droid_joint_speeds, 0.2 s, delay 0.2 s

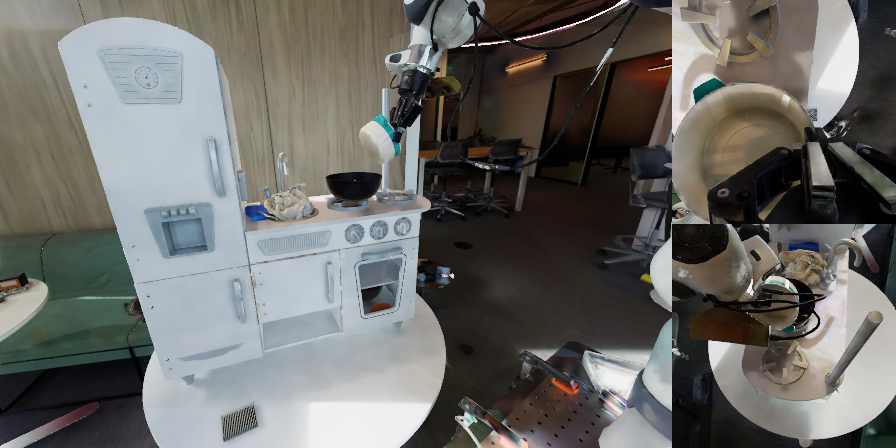R joints -12 5 3 -86 20 91 -89, 591 -1 199, 4 35 -94, -98 20 3, 6. Camera 3 511 220, 83 -45 -32, -48 -87 -4

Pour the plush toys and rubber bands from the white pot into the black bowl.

[0.17, 0.13, 0.01, 0.21, -0.70, -0.20, 0.31, 1.00]
